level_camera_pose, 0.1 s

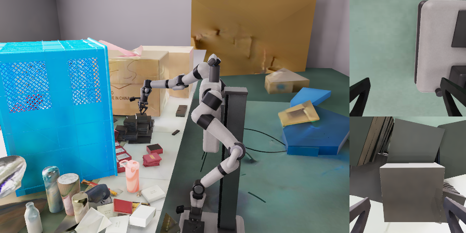R -262 727 2098, -22 97 -6, -21 2 98, 89. L 110 1117 1282, -7 100 1, 16 0 99, 89. Base. Camera 891, 0 34 94, 100 0 0
R434682775478597494479502598089 L527779571493600501516500599089 B500500500

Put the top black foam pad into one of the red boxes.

R434682776478597495478500598089
